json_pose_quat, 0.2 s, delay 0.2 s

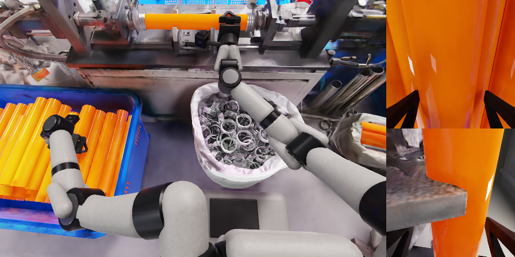R 701 58 621, 99 -2 -14, 14 0 99, 77. L 317 644 359, 0 0 -100, -7 -100 0, 71. Camera 80 140 1131, 40 4 -92, 3 -100 -3
{"right": {"position": [0.701, 0.058, 0.621], "rotation": [0.469, 0.537, 0.531, 0.458], "gripper": 0.077}, "left": {"position": [0.317, 0.644, 0.359], "rotation": [0.000, -0.999, 0.034, 0.002], "gripper": 0.071}}

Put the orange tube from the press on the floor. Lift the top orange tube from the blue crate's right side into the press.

{"right": {"position": [0.704, 0.059, 0.627], "rotation": [0.467, 0.539, 0.526, 0.463], "gripper": 0.000}, "left": {"position": [0.317, 0.647, 0.359], "rotation": [0.003, -0.999, 0.033, 0.004], "gripper": 0.000}}
